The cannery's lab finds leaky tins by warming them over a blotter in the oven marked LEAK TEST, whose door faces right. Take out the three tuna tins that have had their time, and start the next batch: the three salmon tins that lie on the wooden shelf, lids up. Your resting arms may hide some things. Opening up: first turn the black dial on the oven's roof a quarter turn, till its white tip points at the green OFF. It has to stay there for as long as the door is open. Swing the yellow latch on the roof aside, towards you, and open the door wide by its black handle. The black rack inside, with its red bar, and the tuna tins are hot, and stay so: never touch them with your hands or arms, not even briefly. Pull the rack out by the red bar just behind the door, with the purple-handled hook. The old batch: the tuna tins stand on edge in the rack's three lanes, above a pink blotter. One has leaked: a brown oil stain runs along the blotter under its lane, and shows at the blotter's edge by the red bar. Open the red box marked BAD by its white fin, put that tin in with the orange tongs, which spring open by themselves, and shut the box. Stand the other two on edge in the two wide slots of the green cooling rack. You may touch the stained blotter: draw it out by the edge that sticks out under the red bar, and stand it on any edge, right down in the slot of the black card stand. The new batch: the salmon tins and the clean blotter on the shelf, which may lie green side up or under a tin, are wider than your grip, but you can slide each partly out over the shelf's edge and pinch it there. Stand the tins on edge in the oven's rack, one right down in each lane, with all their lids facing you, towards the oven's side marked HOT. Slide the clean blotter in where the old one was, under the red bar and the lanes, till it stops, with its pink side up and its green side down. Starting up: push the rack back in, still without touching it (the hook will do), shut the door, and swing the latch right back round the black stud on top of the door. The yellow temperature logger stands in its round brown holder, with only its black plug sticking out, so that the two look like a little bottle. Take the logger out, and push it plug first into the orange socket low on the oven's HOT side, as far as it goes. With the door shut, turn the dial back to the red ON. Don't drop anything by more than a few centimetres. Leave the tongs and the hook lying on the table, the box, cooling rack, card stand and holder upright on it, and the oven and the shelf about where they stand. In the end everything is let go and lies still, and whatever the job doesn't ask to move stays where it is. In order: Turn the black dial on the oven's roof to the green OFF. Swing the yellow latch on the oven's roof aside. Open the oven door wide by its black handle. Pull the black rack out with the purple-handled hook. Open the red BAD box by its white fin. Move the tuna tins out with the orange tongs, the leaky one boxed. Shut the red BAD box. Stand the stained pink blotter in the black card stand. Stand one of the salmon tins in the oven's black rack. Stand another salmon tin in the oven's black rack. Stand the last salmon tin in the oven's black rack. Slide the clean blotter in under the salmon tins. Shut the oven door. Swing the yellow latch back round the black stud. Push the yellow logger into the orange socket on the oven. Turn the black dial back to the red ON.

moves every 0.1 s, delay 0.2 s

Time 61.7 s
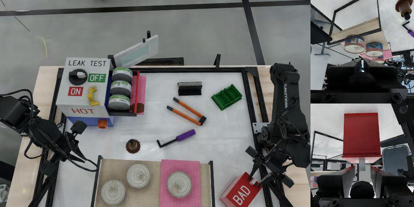C564 R586727282440551439571498429020 L444693294559572463550503587000

hold
hold
hold
R500501501500500500504
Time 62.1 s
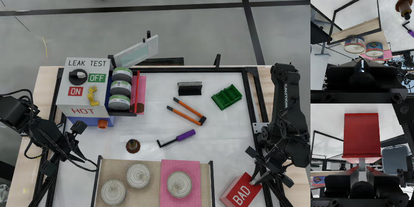C564 R586727282440551438571499430012 L444693294559572463550503587000

hold
hold
hold
hold
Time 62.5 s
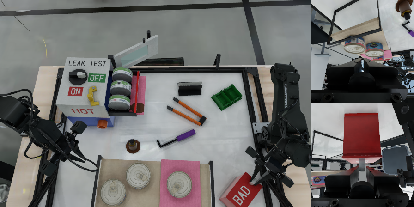C564 R586727282440551438571498430012 L444693294559572463550503587000

hold
R500494498506500495500
R498487497510500490500
R497484496512500488500
R496484496512500488500
R495484495513500488500
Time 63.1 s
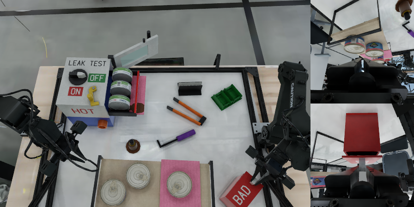C564 R586723281446564445571499429012 L444693294559572463550503587000

R495485495513500487500
R495486494512499487500
R494486493512499488500
R493488493513500488500
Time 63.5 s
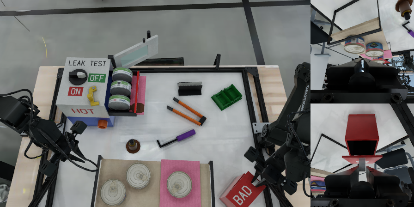C564 R584718279459581459570499429012 L444693294559572463550503587000

R493488492513500488500
R493489492513500487500
R492489492513499487500
R495493495507499493514
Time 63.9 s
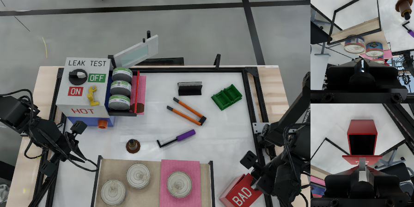C564 R581713276474593475570500429012 L444693294559572463550503587000

R498498498502500498510
R500500500500500500506
hold
hold
